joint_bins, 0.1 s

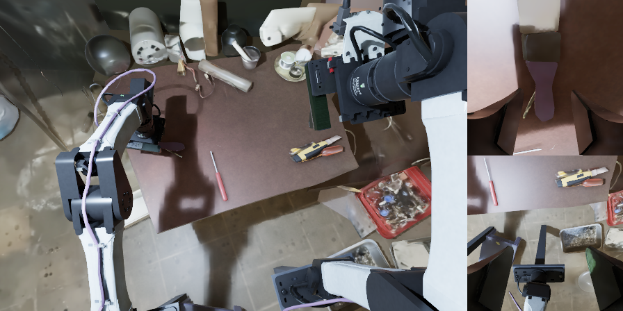R joints -12 87 111 -87 -5 -9, 279 -268 406, 47 0 -88, -3 -100 -1, 87. L joints -12 150 121 -53 -12 -82, 506 113 33, 16 18 -97, 93 -35 9, 57. Camera 93 -34 800, 37 -9 -93, -25 -97 0

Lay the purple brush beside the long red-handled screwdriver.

128 128 128 128 128 128 255 128 129 128 129 128 128 167
